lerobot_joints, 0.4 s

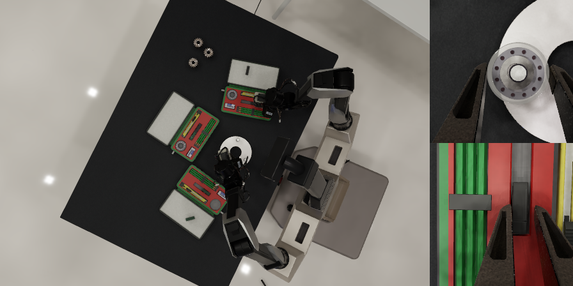R joints 20 83 -22 -34 -12 -2, 314 -233 27, 58 15 -80, 26 -97 0, 18. L joints -46 100 -58 -11 13 14, 344 40 46, 41 -44 -80, -72 -69 1, 43. Camera 377 77 1464, 2 -5 -100, -90 -43 0
{"right_j1.pos": 19.7, "right_j2.pos": 83.0, "right_j3.pos": -22.0, "right_j4.pos": -33.6, "right_j5.pos": -11.7, "right_j6.pos": -2.2, "right_grip.pos": 18, "left_j1.pos": -46.4, "left_j2.pos": 99.5, "left_j3.pos": -57.7, "left_j4.pos": -11.3, "left_j5.pos": 13.1, "left_j6.pos": 14.1, "left_grip.pos": 45}

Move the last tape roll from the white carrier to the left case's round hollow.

{"right_j1.pos": 11.0, "right_j2.pos": 76.7, "right_j3.pos": -24.7, "right_j4.pos": -29.9, "right_j5.pos": -3.4, "right_j6.pos": -6.1, "right_grip.pos": 38, "left_j1.pos": -39.8, "left_j2.pos": 87.9, "left_j3.pos": -47.9, "left_j4.pos": -11.1, "left_j5.pos": 6.2, "left_j6.pos": 18.2, "left_grip.pos": 0}
